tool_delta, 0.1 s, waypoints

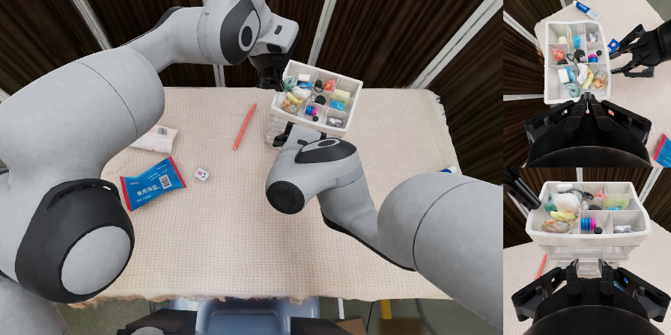R 154 684 344, 26 68 69, 94 -1 -35, 42. L 86 595 462, 39 92 -5, -42 13 -90, 1. Camera 842, 2 93 36, 100 -2 0

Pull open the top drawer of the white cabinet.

R506499513500501500501 L499500502499500499499
